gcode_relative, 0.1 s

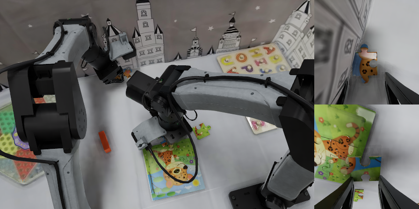R 220 -27 44, -2 -5 -100, 96 28 -3, 38. L 463 82 28, 8 -37 -93, -96 -26 2, 55. Camera 7 67 684, 43 -11 -90, -25 -97 0

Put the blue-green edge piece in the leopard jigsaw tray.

T1 G91 G1 X-6.6 Y5.7 Z0.1 A0.0 B0.1 C8.3 S26.2
T2 G91 G1 X0.0 Y0.0 Z0.0 A0.0 B0.0 C0.0 S54.9
